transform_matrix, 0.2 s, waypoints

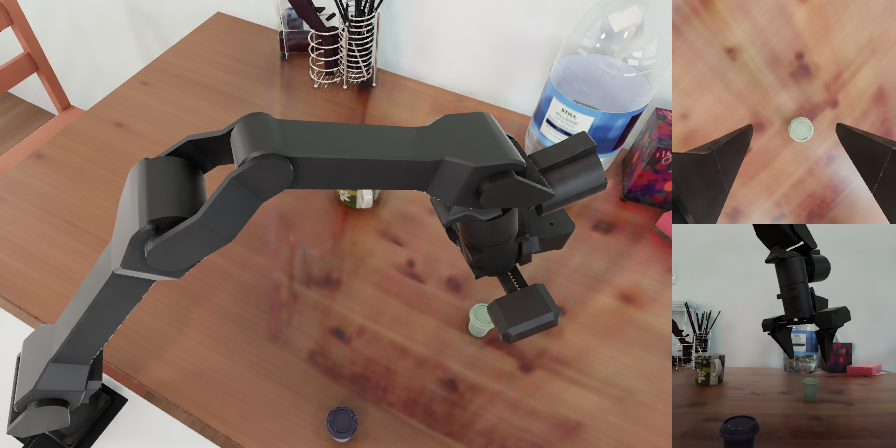R 353 -374 89, 21 -23 -95, -72 -70 1, 86. Camera -17 -358 616, 54 30 -79, 48 -88 0
matrix: 0.664 -0.718 0.208 0.353 -0.680 -0.696 -0.230 -0.374 0.310 0.011 -0.951 0.089; gripper: 0.086

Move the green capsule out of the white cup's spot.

matrix: 0.662 -0.719 0.210 0.351 -0.680 -0.695 -0.233 -0.376 0.314 0.011 -0.949 0.087; gripper: 0.081
